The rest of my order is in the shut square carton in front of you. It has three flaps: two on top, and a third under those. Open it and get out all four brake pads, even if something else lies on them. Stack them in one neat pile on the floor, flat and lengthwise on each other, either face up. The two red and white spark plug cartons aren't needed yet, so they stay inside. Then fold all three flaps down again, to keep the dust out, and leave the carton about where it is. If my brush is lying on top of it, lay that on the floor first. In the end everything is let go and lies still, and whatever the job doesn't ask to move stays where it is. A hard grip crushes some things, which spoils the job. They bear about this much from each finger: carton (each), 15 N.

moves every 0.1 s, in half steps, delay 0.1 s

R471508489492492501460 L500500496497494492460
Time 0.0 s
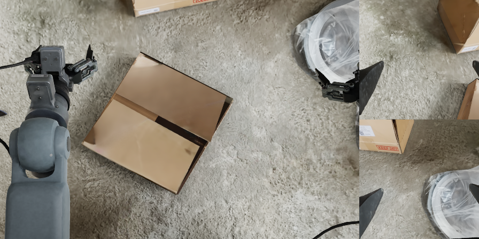C579 R581776337469559575592499540101e619709195 L438776345499558581600500501101e441731194

R444514480484484500460 L499500492494486483460
R434510480484482500468 L497494494494484479469
R432508480484482502486 L497494494494486479488e493500505
R430512478482480502500e533490550 L494494495494484481500e479496504
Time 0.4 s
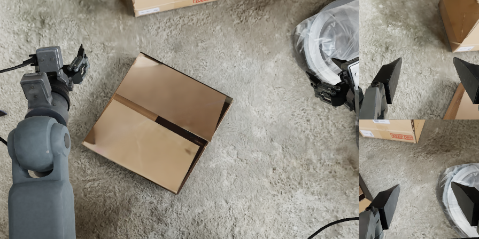C579 R572779333462567564588504548063e621708200 L439777343500562578599487510062e445732194

R434510480482482500500e536486554 L495496493494486485500
R436512479482482498500 L505496494494488481500
R430512476482480502500 L499496494494486481500e455490505
R434510478484482502500 L497494494494486483500e463492504
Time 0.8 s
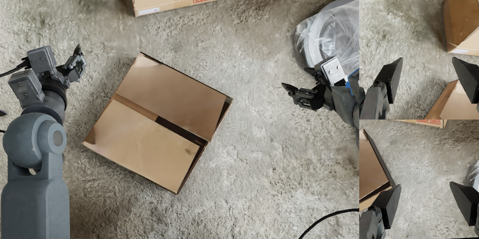C579 R558782328454574548580512558062e627707211 L438777342501566575594474522060e441731195

R440514481484482500500e533478578 L501496492494488481500
R434516476482480500500e556450611 L501496494494486481500
R446518480484482498500 L494494495494484481500e489498507
R440518477482482498500 L498492496494486481500e485498508
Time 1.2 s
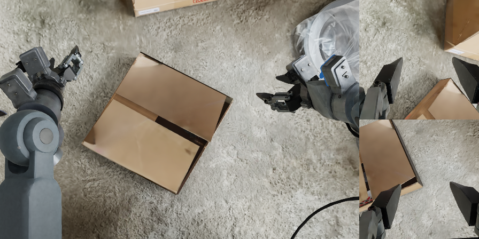C579 R544785323447579532572521566062e633702227 L438776340503570572586462533060e438730196

R436520475480480498500e517454621 L493494493492486483500
R448518480484480498500 L497496494494486481500
R446518480484482498500 L496494496496484481500
R440520477482482498500e480468608 L497496494494484481500e491498505
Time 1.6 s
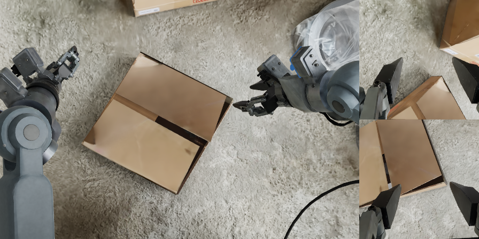C579 R531788318444582514563531571062e634696249 L438776338505573568576453544060e438731197

R446516482484482498500 L499494494494486481500e477494505
R446518482484482498500 L493496493492486483500
R440520477482480500500e450476601 L497496494492484481500
R444518482482482498500 L496494498494484481500e483496504
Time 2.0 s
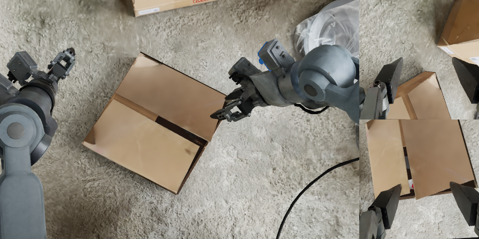C579 R518791312443582495553542574062e628691268 L438776336509576565563446555060e438731198

R453518487484484496500 L496496496494486481500e464490498
R457516487488486499500 L493500491494488485500
R467514490490488499500 L497500494496488485500
R484508496494494499500e472482537 L496500498497492492500e462486496
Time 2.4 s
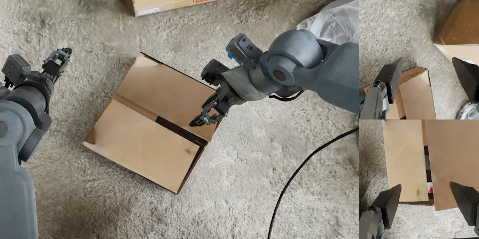C579 R507794308444580480545550574062e617689283 L438774335513577563550441563060e435730199

R488506501496496500500 L496502498497494494500e444480494
R486508496494494497500 L496504496496496496500
R481508492494494499500e468486533 L502502496497496494500
R484506496496496500500e472476533 L500502496499496494500e472488497
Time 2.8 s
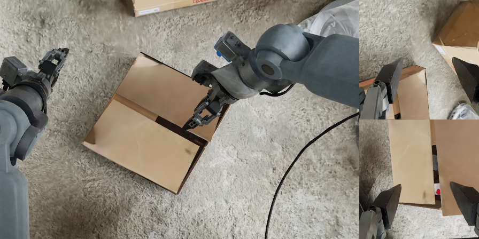C579 R503795306445579474542554573062e611687289 L438774334514578562544439566060e429728198

R494506499498496498500 L498500500499496494500e466484496
R488504499496496500500 L496504496496498496500
R486504496496496500500e471482527 L500502496496496496500
R488504499498496500500e468476531 L496502498498494496500
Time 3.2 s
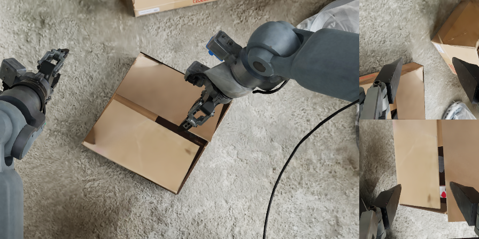C579 R500795305446578470540556573062e607685294 L438774334516578561539438568060e426726198

R498504502 Le482490498
R502504502 Le480490498
Re493492507
Re493492507
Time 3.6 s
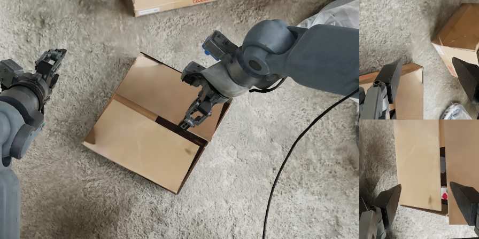C579 R499796305446578468539556573062e603682297 L437774334516578561537438569060e424725198

hold
hold
hold
R485522492
R469546486
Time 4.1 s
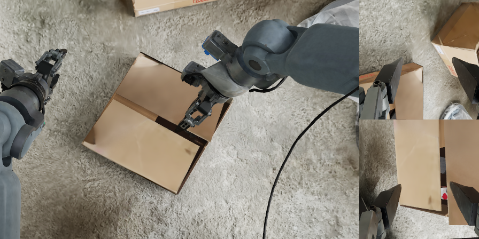C579 R499797306446578469539556573062e602682298 L437774334516578561537438569060e424725198

R464558480
R467560486e442520514
R478556481e448514512
R490554479
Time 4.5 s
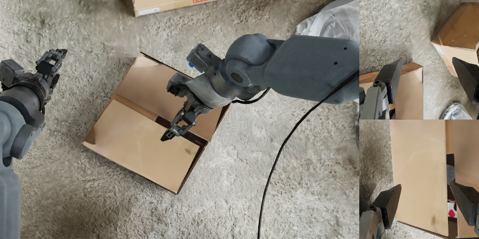C579 R491807302446578468538557573062e593687299 L437774334516578561537438569060e424725198

R498544480
R496534479
R495510487e485496506
R495494487e492482513
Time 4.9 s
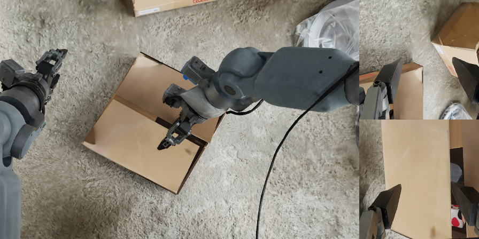C579 R489814298446578468539556573062e589690299 L437774334516578561537438569060e424725198

R495460487
R492436483
R480412464
R472402448
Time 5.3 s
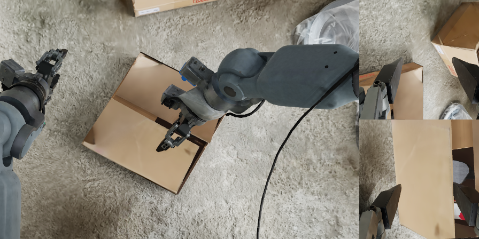C579 R489807296447579470540555573062e591684301 L437774334516578561537438569060e424725198

R465408434494484501500e493446525
R466422428490472499500e458442537
R471446436492472495500
R474462441494476495500
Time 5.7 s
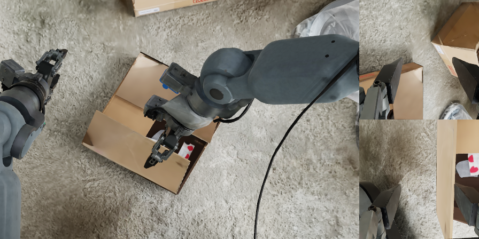C579 R482790284452578460532558575062e589675306 L437774334516578561537438569060e424725198

R473478435494480497500e439474521
R469490432494484499500e435476521
R473496435496486498500
R473508437498492498500
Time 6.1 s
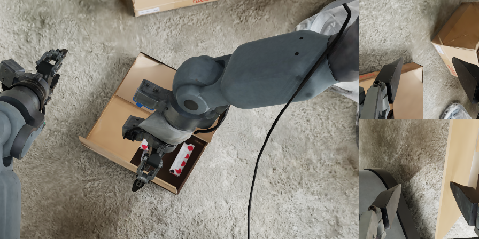C579 R476786271459577451523560576062e577672309 L437774334516578561537438569060e424725198

R471516434e454510501
R471530434e452518499
R478540441
R482544450
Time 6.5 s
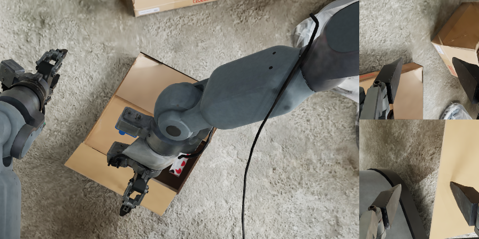C579 R469790259460577450521561577062e569674310 L437774334516578561537438569060e424725198

R506504503
R530464554
R538446589
R537442583
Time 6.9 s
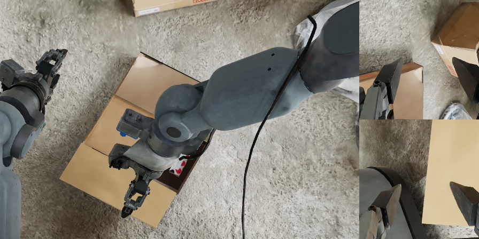C579 R472789262461577449522561576062e569673310 L437774334516578561537438569060e424725198

R521464547e513450512
R506490517e495474506
R505502494
R502500496
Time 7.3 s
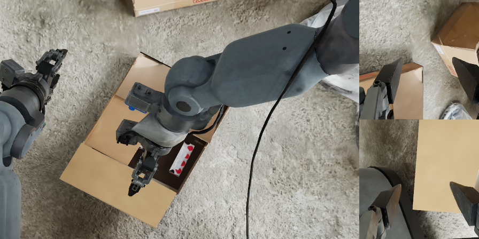C579 R475783270461577450522561577062e573665312 L437774334516578561537438569060e424725198

hold
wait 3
R529498511502504500500
R556496522506510501500
R571498530506512499500
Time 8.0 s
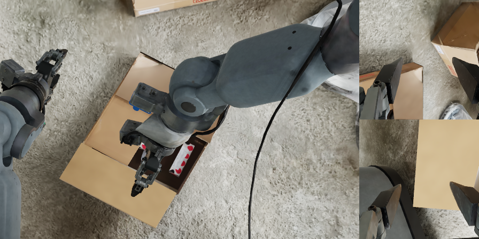C579 R478782271459578452523560577062e576663312 L437774334516578561537438569060e424725198

R566496522506510501500e551460496 L519506490
R566496524506510501500e549456495 L538512480e506500483
R570496524506510499500 L553514478e510502479
R570496526506510501500 L553514478
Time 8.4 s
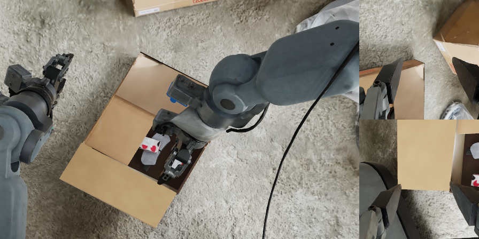C579 R492782277456580459529556577062e588657310 L441776331515578561536438570060e425725195

R568494524506510501500 L553514478
R566496524506510501500 L551514478
R564494523506510501500 L551512480
R566494526504510500500 L551512478
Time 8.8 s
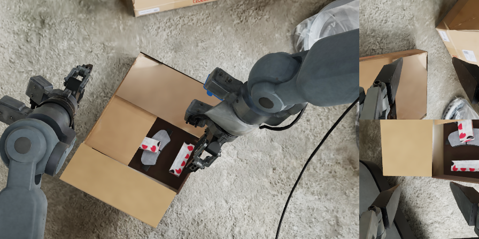C579 R506781283452581466534553578062e601652306 L451780327515578561537438570060e428726191

R566494526504512500500 L553514478
R567496528506512499500 L551514478
R568496526506510499500 L551512478
R566496526506510501500 L551512478
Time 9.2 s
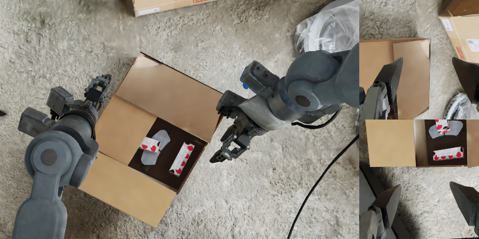C579 R519780288450582473540549577062e613648299 L460783322515578561537438570060e433727187

R568496526506512501500 L551514478
R566496526506512501500e562494447 L551514478
R563494527506510501500e561498444 L551514478
R563494527506512501500 L551512478
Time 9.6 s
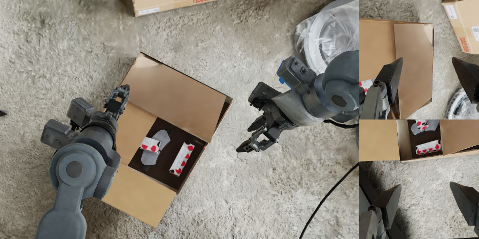C579 R533780293448583481546546576062e625645290 L470787317515578561537438570060e437727183

R563494529506512501500 L551512478
R567496528506512501500 L551512480
R569496530506512501500 L551514480e503498494
R569498530506512501500 L549514477e496498496
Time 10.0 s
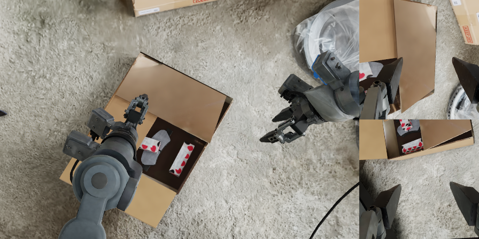C579 R546778299446583488551543574062e634644280 L479789313516578561536438569060e441727180

R569498532508512501500e541504438 L547516475
R563498529506510499500e537508442 L543516479
R540498521504508500500 L532510485
R530496517504506500500 L523508491e491500505
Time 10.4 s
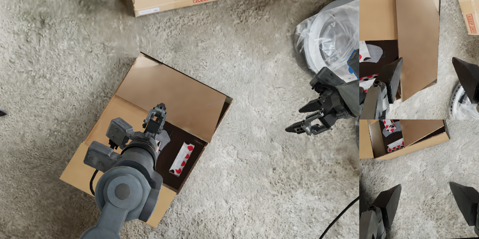C579 R558778304445584496556540572062e642644269 L488792309516578561537438569060e442727179

R535498514504506500500 L521506492e485500508
R534498516504506500500 L521506490
R531500514 L519504494
R525500511502504498500 L513504495
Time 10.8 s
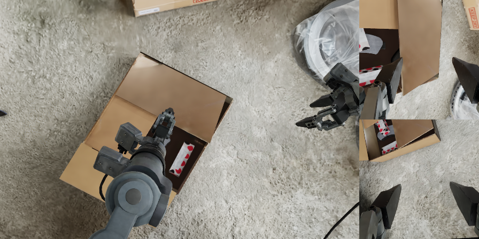C579 R564777306445583499558539571062e644644264 L492794307516578561537438569060e441726179

R521500510 L513502495e491500507
R517500506500504500500 L511502495e487500511
R517500508 L510502497
R519502508502504500500 L510502499
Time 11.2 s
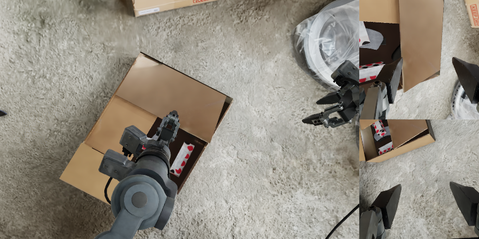C579 R567777308445583501559539570062e645644262 L494795305516578561537438570060e440726180

R517500508 L508500499
R512502503 L506498501
R506500503 L506498503e487500511
L504498502e487500511
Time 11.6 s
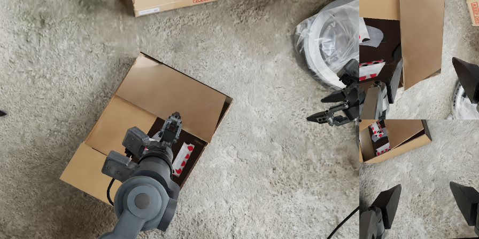C579 R569777309444583502560538570062e645644261 L495795305516578561537438570060e440726180

hold
hold
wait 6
L499530508
L496558514
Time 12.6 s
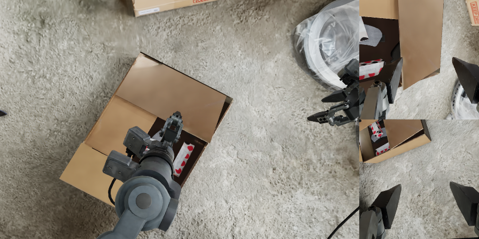C579 R570777309445583503561538570062e646644261 L496796306516577561537438569060e438727181

L495570511
L502568518
L509566529
L511554525
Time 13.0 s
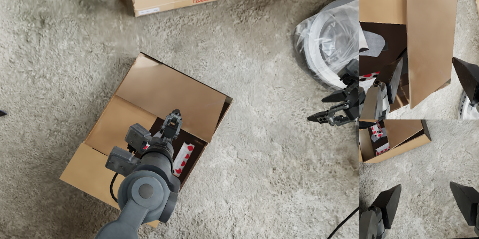C579 R570777309445583503561538570062e646644261 L496808310516577561537438569060e440729186

L508540517e498508536
L511530513e492506533
L510510519
L512494521
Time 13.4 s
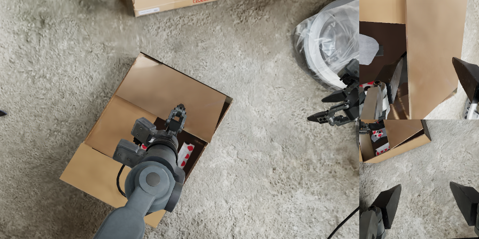C579 R570777309445583503561538570062e646644261 L498815314516578561537438569060e442731192

L514460522
L512436517e484500518
L522410539e486502535
L532398556
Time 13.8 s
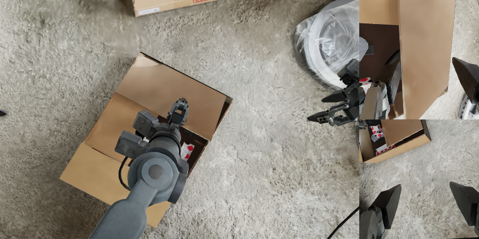C579 R570777309445583503561538570062e646644261 L499808317515579559537440571060e441731196

L533406560
L532424554
L532448556e509504567
L535460562e507502577
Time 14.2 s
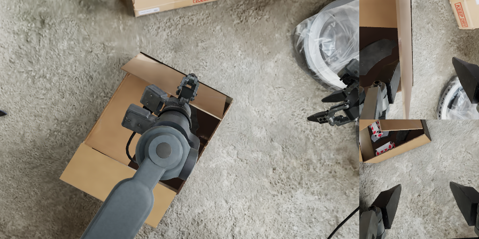C579 R570777309445583503561538570062e646644261 L505792328516578560537439570060e443733206

L533470562
L533488562
L535500564
L533508562e511488580
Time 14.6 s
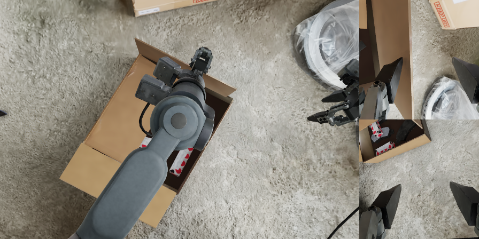C579 R570777309445583503561538570062e646644261 L512787341516577561537438569060e447733220

L531518560e505484581
L527526561
L526542551
L525550547e522484559
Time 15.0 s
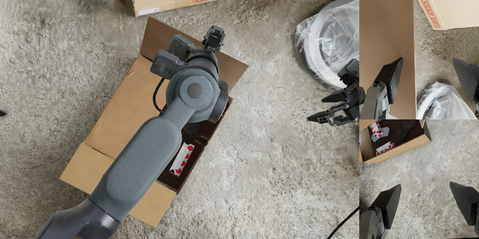C579 R570777309445583503561538570062e646644261 L518791353516577562536437569060e450731233

L489510491e466490518
L452464442
L444438421
L457430421
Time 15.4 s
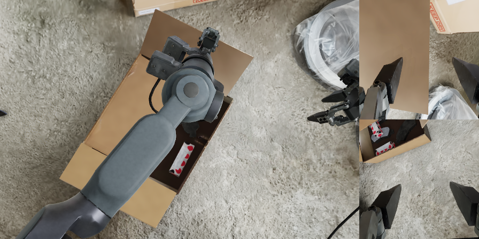C579 R570777309445583503561538570062e646644261 L513791349515578560537439570060e444729234

L454428422
L450428424e426484445
L471454454e453488471
L498480486
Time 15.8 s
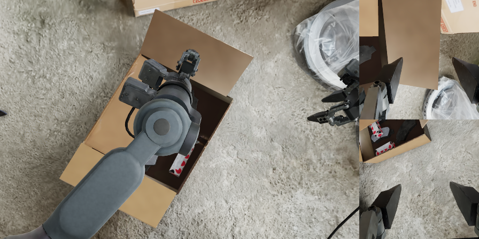C579 R570777309445583503561538570061e646644261 L503778335515578561537438570060e430728223

L504498496
hold
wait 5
L498520484505492511500
L495540469510484521500
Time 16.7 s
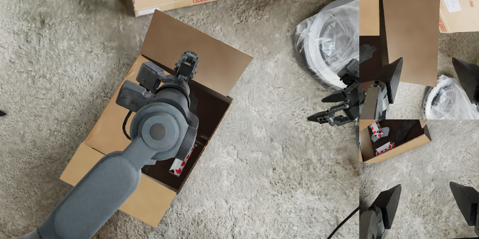C579 R570777309445583503561538570061e646644261 L502777334513577562537438569060e429728222

L508558451505486523500
L501558454505486523500
L497558457509484523500e560522450
L499560456509484523500e575522440
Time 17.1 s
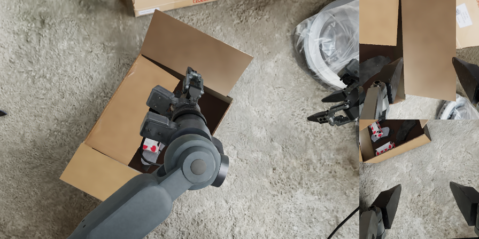C579 R570777309445583503561538570061e646644261 L501786327493572569539438569060e437731217

L498564449505484523500
L493562457507484523500
L494570467506486521500e581510459
L491580475504488521500e589506460
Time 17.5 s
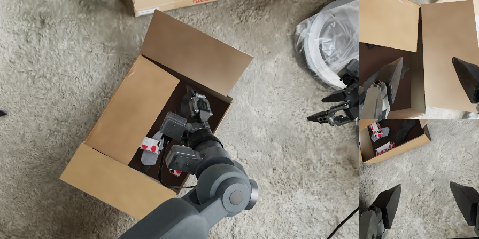C579 R570777309445583503561538570061e646644261 L500796320473564572540439568060e450734209

L481582494501490512500
L477578511497496506500
L461562526
L452554529e514500502
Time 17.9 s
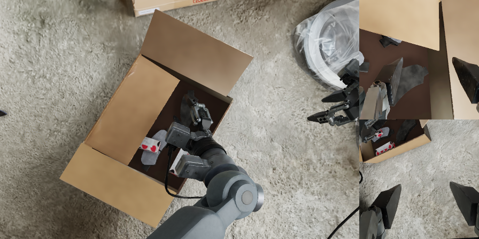C579 R570777309445583503561538570061e646644261 L498811319466561572541441570060e461735206

L462534520e517500490
L473526505
L485520506
L483506508
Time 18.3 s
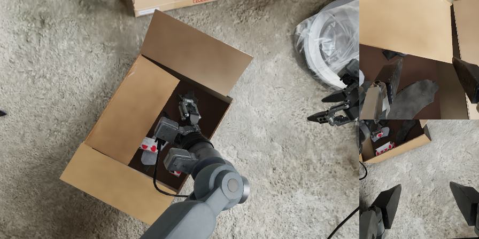C579 R570777309445583503561538570061e646644261 L492818323466561572541441570060e463735206

L485492510
L485462510
L485438510e489498477
L476426517e485498476
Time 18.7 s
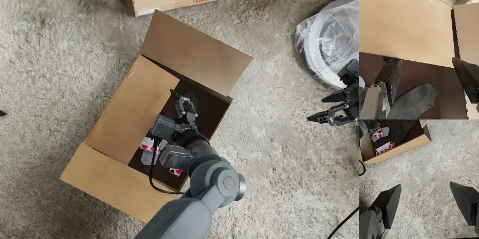C579 R570777309445583503561538570061e646644261 L490815323466562571541442570060e461735206

L465428522
L461432526
L459440528498508500500
L454442533494518499500
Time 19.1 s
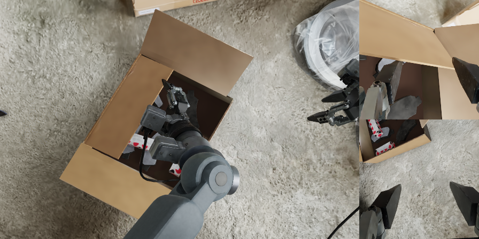C579 R570777309445583503561538570061e646644261 L485802326467562571542443570060e455734203

L448440536494520501500
L445452538494520501500
L441462542494522501500e410480528
L437468541494520501500e414476531
